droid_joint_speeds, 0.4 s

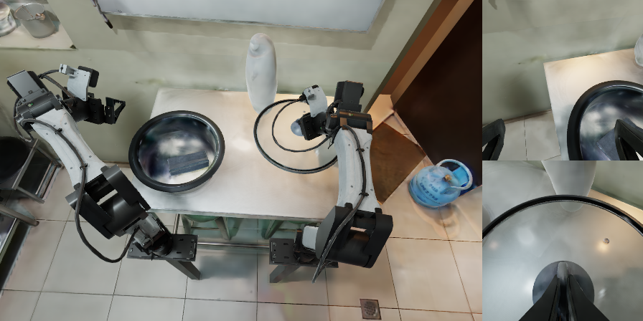R joints -8 73 69 -49 -26 -29, 334 -192 237, 59 36 -72, 50 -87 -2, 8. L joints 45 82 84 -55 47 42, 328 371 304, 81 -23 -55, -26 -97 3, 98. Camera -169 -19 877, 49 1 -87, 4 -100 2

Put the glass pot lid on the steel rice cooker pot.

[1.07, 0.07, 0.05, 0.20, 0.58, 0.68, 1.00, 0.00, 0.00, 0.00, 0.00, 0.00, 0.00, 0.00]
